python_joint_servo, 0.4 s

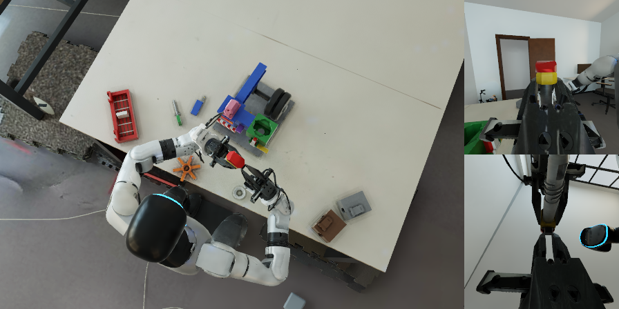R joints -12 -55 22 -6 -95 27 -63, 249 -112 266, 22 80 56, -96 27 0, 13. L joints -61 26 -67 25 -91 -27 -66, 259 -79 260, -23 -83 50, -97 26 -1, 29. Camera 27 -169 1398, 21 9 -97, 41 -91 0
right.servo_j([-0.210, -0.962, 0.388, -0.100, -1.656, 0.477, -1.100])
right.gripper.move(0.013)
left.servo_j([-1.069, 0.446, -1.173, 0.437, -1.596, -0.473, -1.152])
left.gripper.move(0.029)

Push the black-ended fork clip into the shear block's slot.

right.servo_j([-0.230, -0.996, 0.444, -0.102, -1.631, 0.522, -1.095])
right.gripper.move(0.000)
left.servo_j([-1.069, 0.444, -1.178, 0.435, -1.595, -0.475, -1.152])
left.gripper.move(0.000)
